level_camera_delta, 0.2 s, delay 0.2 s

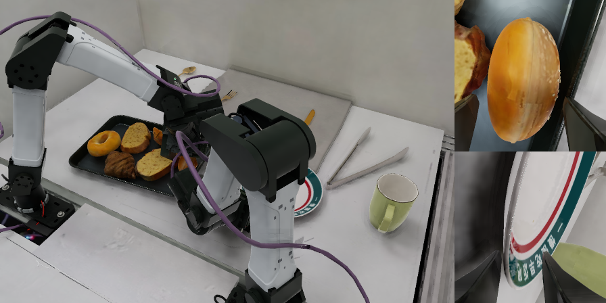R 77 680 578, 55 48 69, 28 -88 39, 27. L -102 658 729, 4 83 56, 99 4 -13, 56. Camera 709, 0 66 75, 100 0 0

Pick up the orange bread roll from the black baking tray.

R498507504497495503499 L498517502501499498499
